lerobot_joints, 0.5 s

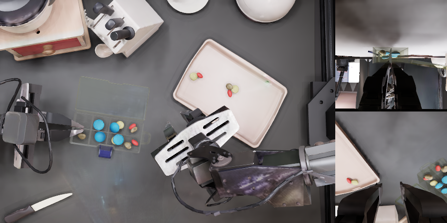R joints 12 12 22 -22 54 -98, 6 -78 65, 27 13 -95, -53 85 -4, 25. L joints 4 10 70 11 -54 -1, -4 114 37, -9 -90 -44, 99 -10 0, 0. Camera -2 19 702, 4 -12 -99, -1 -99 12
{"right_j1.pos": 12.1, "right_j2.pos": 12.0, "right_j3.pos": 22.2, "right_j4.pos": -22.1, "right_j5.pos": 54.3, "right_j6.pos": -98.5, "right_grip.pos": 45, "left_j1.pos": 4.2, "left_j2.pos": 9.9, "left_j3.pos": 70.1, "left_j4.pos": 10.9, "left_j5.pos": -53.7, "left_j6.pos": -0.8, "left_grip.pos": 0}

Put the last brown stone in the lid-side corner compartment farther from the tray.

{"right_j1.pos": -0.9, "right_j2.pos": -3.6, "right_j3.pos": 42.4, "right_j4.pos": -5.8, "right_j5.pos": 50.5, "right_j6.pos": -127.7, "right_grip.pos": 46, "left_j1.pos": 4.5, "left_j2.pos": 10.3, "left_j3.pos": 71.1, "left_j4.pos": 10.9, "left_j5.pos": -52.8, "left_j6.pos": -1.2, "left_grip.pos": 0}
